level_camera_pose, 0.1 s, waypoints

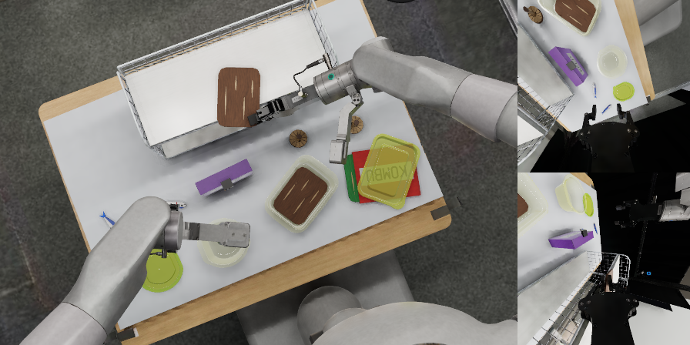R -2 1171 195, -86 39 -32, -37 -92 -12, 9. L -159 1186 -15, 0 100 0, -4 0 -100, 50. Camera 1378, 0 100 8, 100 0 0
R500793299414539468463408488009 L460796246500600500496500400050

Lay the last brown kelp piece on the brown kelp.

R500793299414540468462408487002 L460796247500600500496500400050
